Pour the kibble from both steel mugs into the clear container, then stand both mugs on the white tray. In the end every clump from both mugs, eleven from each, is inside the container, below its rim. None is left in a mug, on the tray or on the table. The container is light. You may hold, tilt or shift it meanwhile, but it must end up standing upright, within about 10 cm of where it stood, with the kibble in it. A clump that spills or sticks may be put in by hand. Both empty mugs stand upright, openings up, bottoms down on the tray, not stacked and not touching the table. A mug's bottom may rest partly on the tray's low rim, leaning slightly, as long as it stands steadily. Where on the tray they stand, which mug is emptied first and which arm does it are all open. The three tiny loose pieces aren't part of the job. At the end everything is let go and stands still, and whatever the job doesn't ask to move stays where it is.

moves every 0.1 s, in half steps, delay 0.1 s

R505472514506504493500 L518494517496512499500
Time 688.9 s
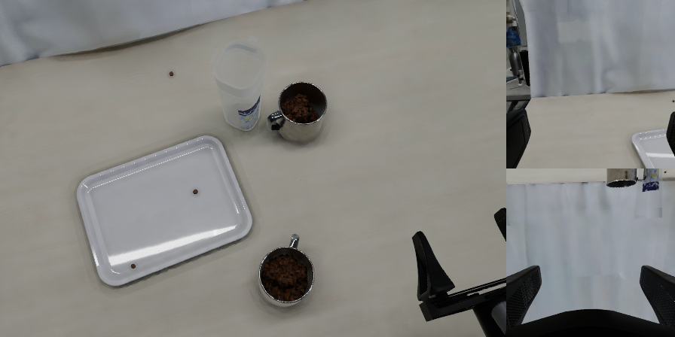C570 R563636284473511596404497474100 L420632247480504598598506520100

R509442527509508488500 L537488532493524496500
R507400551518508480500 L565480552489536495500
R503366569526506472500 L580470564489544495500
R485364591529498468500 L597476571489546495500
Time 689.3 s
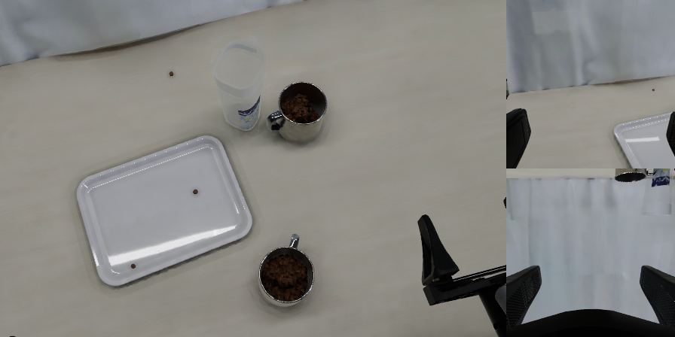C570 R563626291477510597403505477100 L429632254497513599600506503100

R471372604528492466500 L605482573489546493500
R457402609523486469500 L615494567491544494500
R462436581514482477500 L579494545495528495500
R452454589509476480500 L580498542495528495500
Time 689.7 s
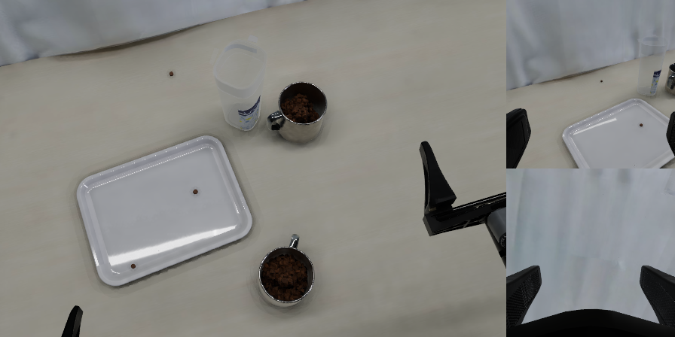C570 R559611307475504597407525474100 L445632264521521595597503477100

R438482604501464480500 L595510539492530498500
R425500621497458479500 L619518541492536498500
R424536617490452483500 L625528535494536500500
R426562609485448486500 L624532530494534500500
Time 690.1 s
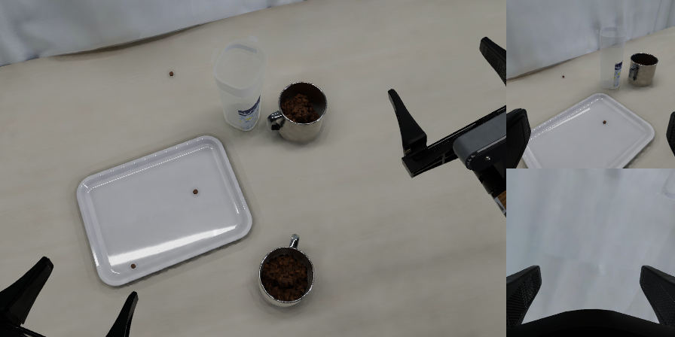C570 R548613326456512589417534455100 L461637270538529588592502460100

R439594592478448490500 L623540520494534500500
R445606577475448493500 L623546511494532500500
R457624555470450496500 L622554499494532500500
R465634540467452500500 L620558492496530501500
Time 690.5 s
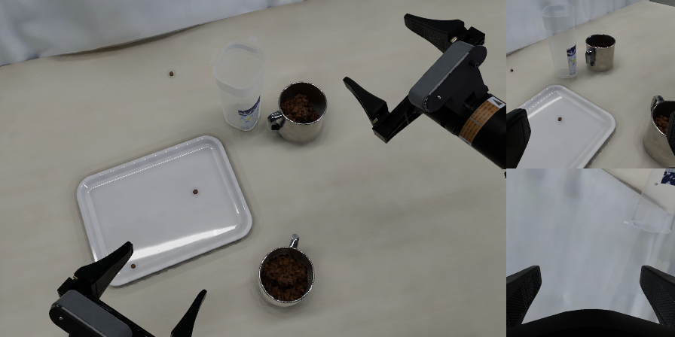C570 R539632340434528570435527429100 L481648272552537577583502444100

R474640520465454501500 L614564484496528499500
R481642508464456503500 L607570478496526499500
R487630495467462506500 L590570478496522499500
R491618487472468505500 L578568477499520498500
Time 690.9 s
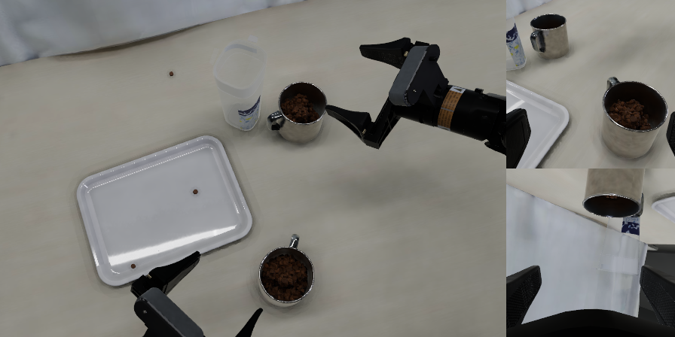C570 R535657342420539545455509411100 L497661268562542567573501432100

R495588488480478505500 L554554483499512496500
R496564491489486503500 L538542487501508496500
R499530498497492503500 L522520493502504494500
R499508502 L515504498503502495500
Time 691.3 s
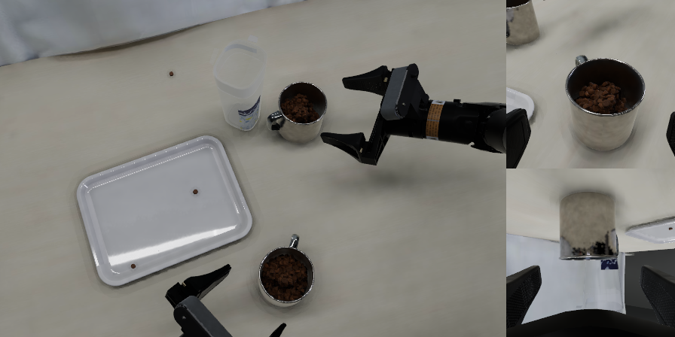C570 R534670339415542533463497407100 L503670266565543562569501428100

R501496504 L510494501
R501494504 L510494501
R501496504 L508494502
R501496502 L508496502
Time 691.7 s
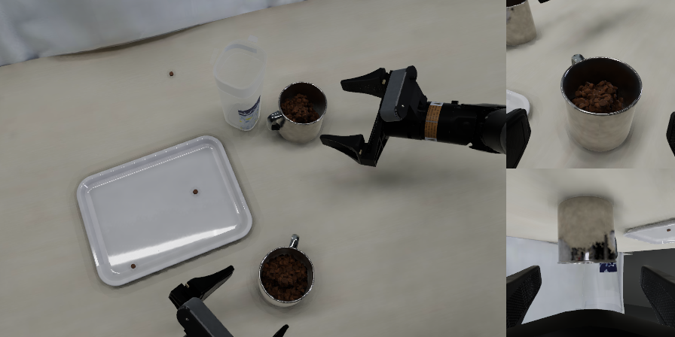C570 R534670339415541533463498407100 L504670266566542563569501427100

L506496502
L504496501
hold
hold
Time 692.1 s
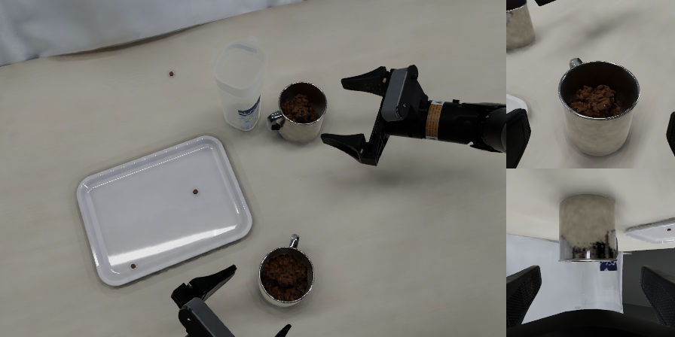C570 R534670340415540533464499407100 L505670266566541563569501427100

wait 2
R483520510 L513520512
R466538518 L527538524
R469534517 L525534521
R464532520501504498500 L525530521
R465530522 L525526523500502500500
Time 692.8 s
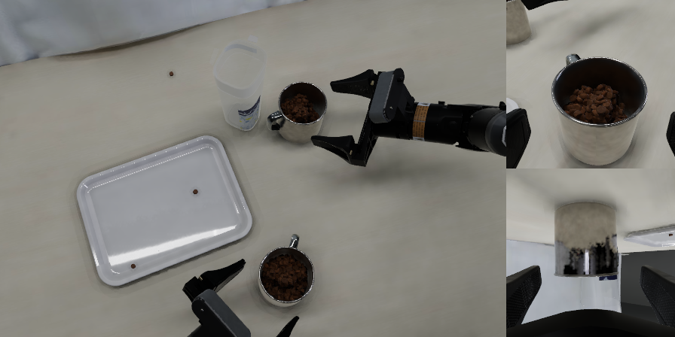C570 R530675341414540531466499406100 L509675269566541563569500427100

R469530525503506497500 L527526524
R472528520 L522524520
R482518514 L513516514
R484514512 L509510513
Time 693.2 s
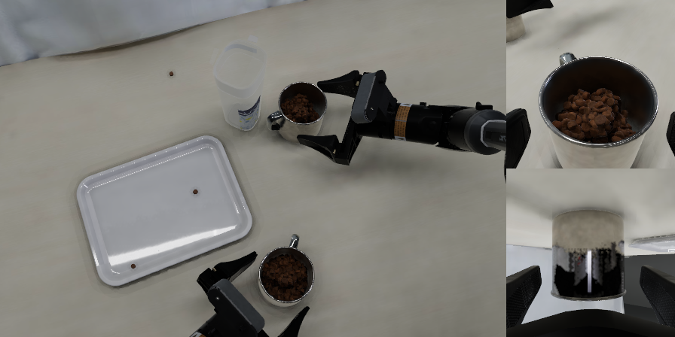C570 R525679343414540532465500406100 L513679273566541563569500427100

R484512512 L509508513
R484512512 L511510513
R484512512 L510512511
R482512512 L510512511
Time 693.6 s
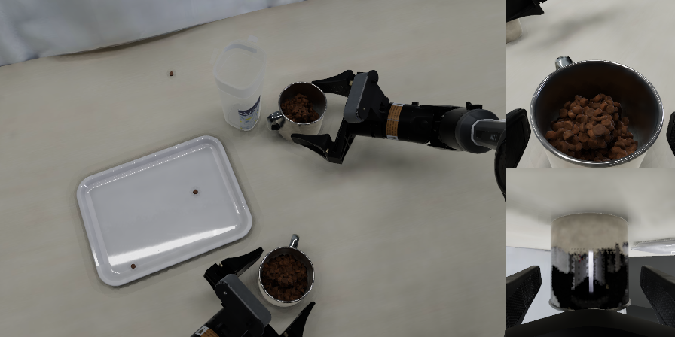C570 R523680345414540533464500407100 L515680275567540563569500427100

R484512512 L508512510
R487510509 L506512510
R492506508499502498460 L501510504499502502460
R497504505499502498460 L498510501497502503460
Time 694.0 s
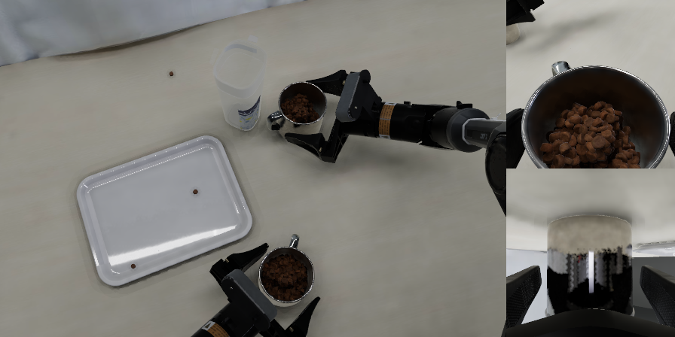C570 R521681346414540533464500407086 L517681276567540563568500427086

R498504506499502498470 L496508499497502503469
R499504504499502498477 L496506499498500501477
R499504504499502498477 L496506499498500501477
R499504502499502498477 L496506499498500501477
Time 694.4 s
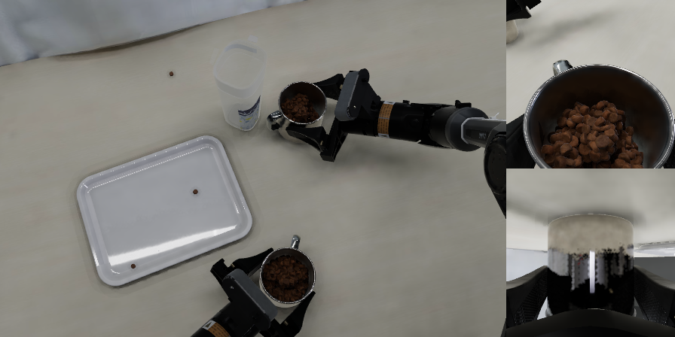C570 R521681346414540533464501407079 L517681276567540563568500427079

R499504502 L496506499
R500504500 L498506499
R502504501 L498506499
R502504501 L498506499
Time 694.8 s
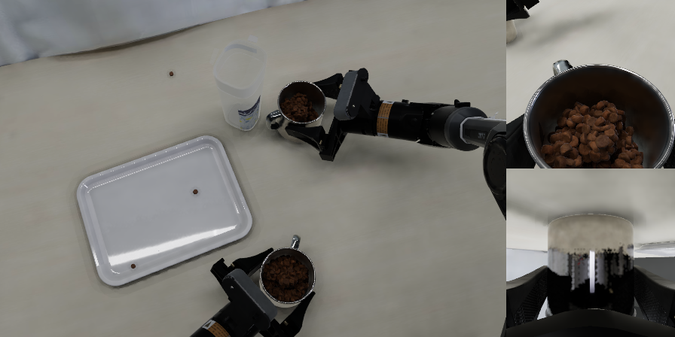C570 R521681346415540533464500407079 L517681276567540562568500427079

R502504501 L498506499
R502504501 L498504499
R502504501 L498504499
R502504501 L498504499
L498504499
L498504499
L498504499
L498504499
L498504499
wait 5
L497480510
L497458520498498501490
L486434552500494506490
L479414581505492512490
L469402603515496521490
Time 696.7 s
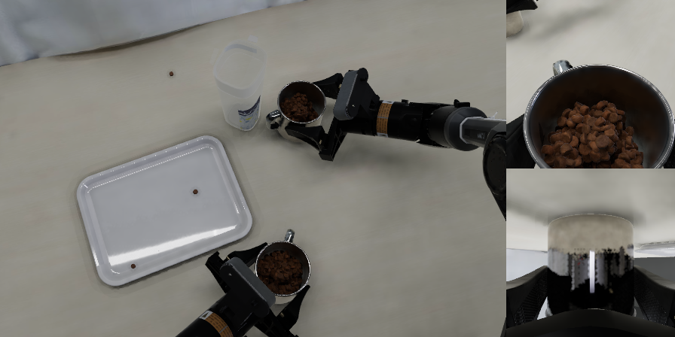C570 R521681346415540533464500407079 L512679281561550561571499430079

L465392611526502527490
L460396605531508533490
L455402600532510537490
L446404596531508539490
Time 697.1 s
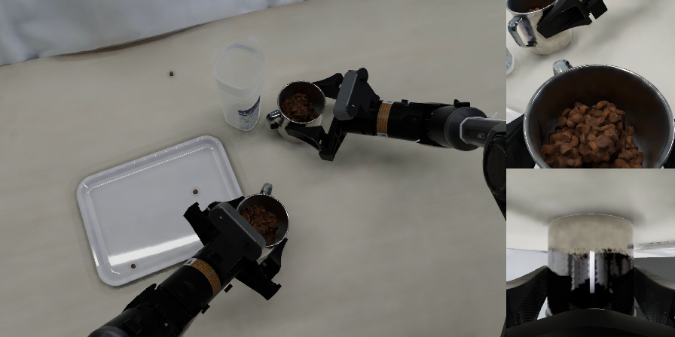C570 R521681346415540533464500407079 L503671298550559564569517430079

L436400593531506541490
L431390591528500534490
L427382590526496525490
L431370591522486510490
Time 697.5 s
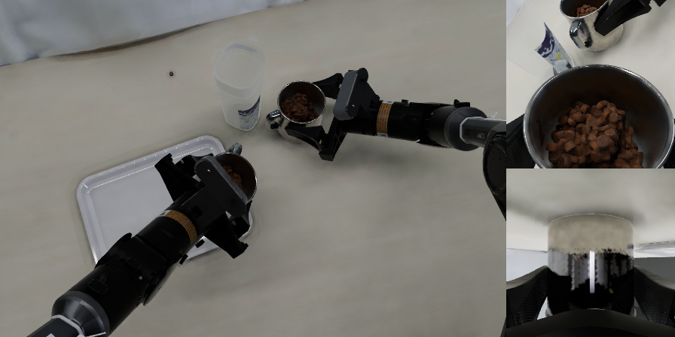C570 R521681346415540533464500407079 L490663311535565567563537431079

L435362592521478499490
L450358598524476494490
L462354606527474491490
L483372613532484504490
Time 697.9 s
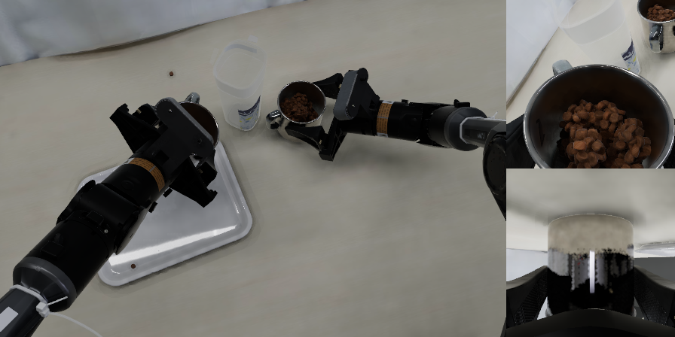C570 R521681346415540533464500407079 L477648326522563574572541444079

L501394616532494519490
L513422601531504533490
L520438584529510539490
L528446565528514542490
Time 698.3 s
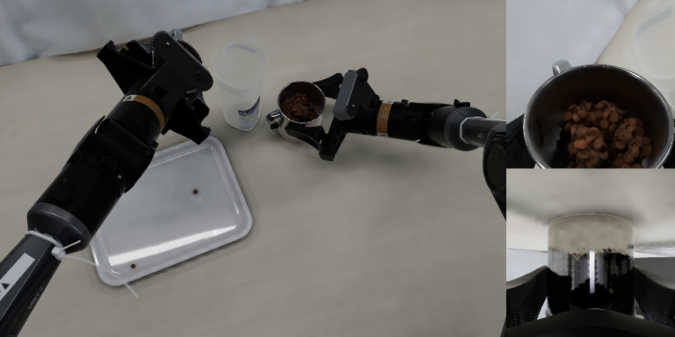C570 R521681346415540533464500407079 L474642344509559581567556452079

L535446557528516542490
L537446547527518540490
L535446540525518538490
L532446529523518531490
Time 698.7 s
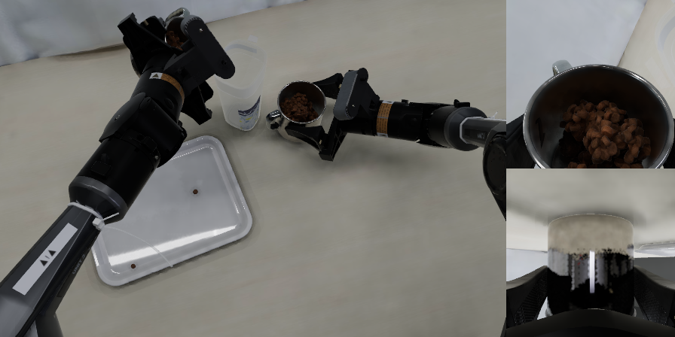C570 R521681346415540533464500407079 L476643352499555584550573453079

L532444521521516524490
L530444512517514513490
L529442508515512506490
L530442504514512502490
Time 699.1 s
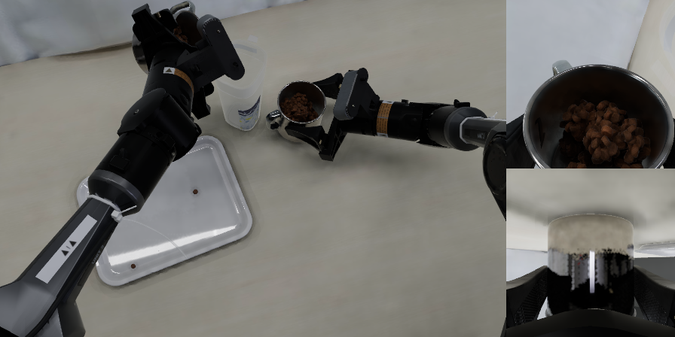C570 R521681346415540533464500407079 L476644354495553585541578454079

L528442503515512500490
L529444501515512500490
L531444502515512500490
L529448501513512499490
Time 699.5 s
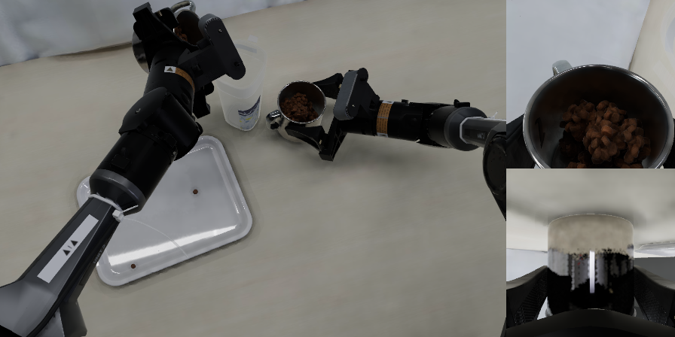C570 R521681346415540533464500407079 L477643354496552585540579454079

L520454501511510497490
L512468501507506498490
L504486501
hold
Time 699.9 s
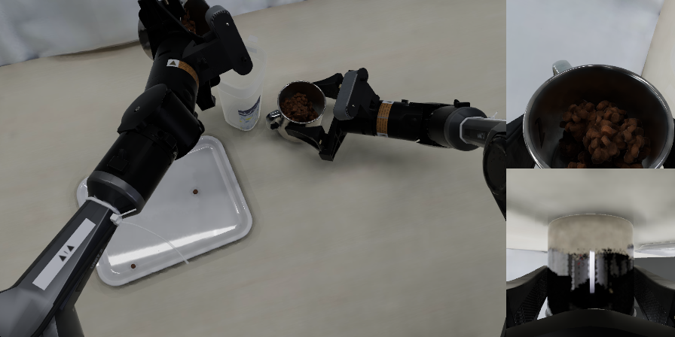C570 R521681346415540533464500407079 L480636355500547588538582457079

L498508499
L498508499
L498506499
L498506499
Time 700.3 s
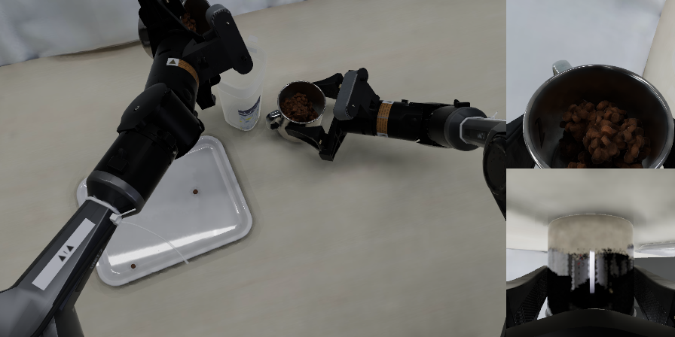C570 R521681346415540533464500407079 L480636355500547588538581456079

L498506499
L498504499
L498504501
L498504499
L498504501
hold
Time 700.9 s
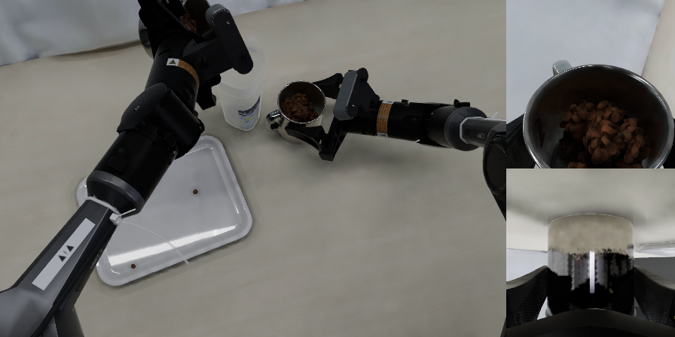C570 R521681346415540533464500407079 L480636355500547588539581456079

L504504501502502515490
L510504501505504530490
L518508501505508543490
L523508500504510549490
L523508500504510549490
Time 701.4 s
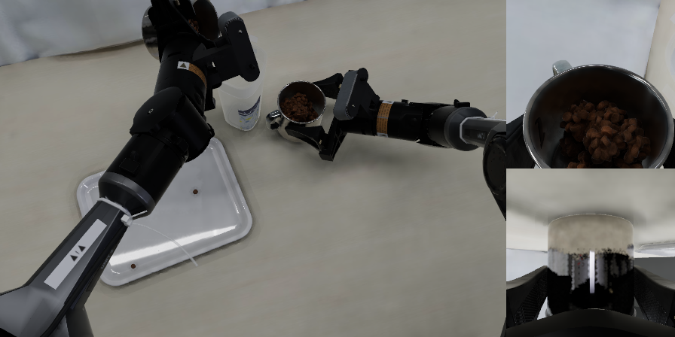C570 R521681346415540533464500407079 L482638355497545589522587456079

L520506501504510549490
L515502500505508545490
L511500499505506543490
L509496498505504536490
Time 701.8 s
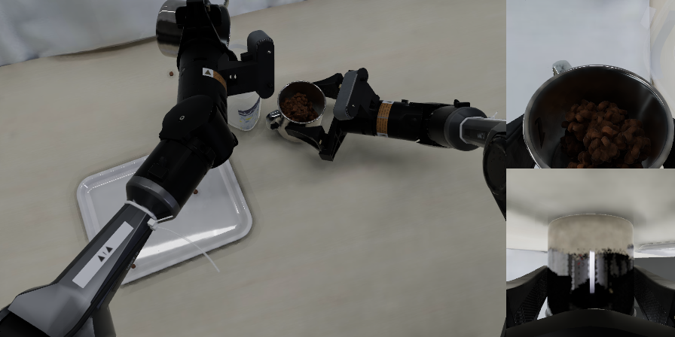C570 R521681346415540533464500407079 L486639355493543590498590457079

L506494500504504532490
L504494499503502530490
L504496499503502528490
L502496499506500526490
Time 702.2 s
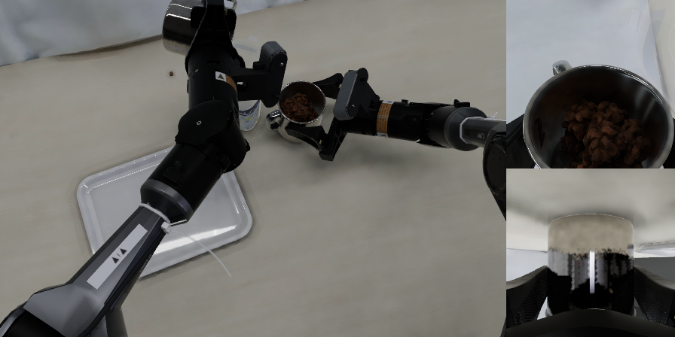C570 R521681346415540533464500407079 L487639355490540591483590459079

L505496497506500526490
L505494497506500524490
L505494497506500524490
L503494497506500524490
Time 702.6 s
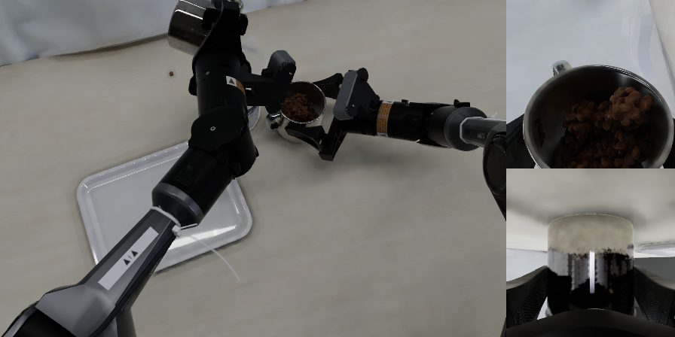C570 R521681346415540533464500407079 L489639355489537592472588462079

L502494499506500526490
L503494497507500527490
L503494497508500525490
L505494495508500525490
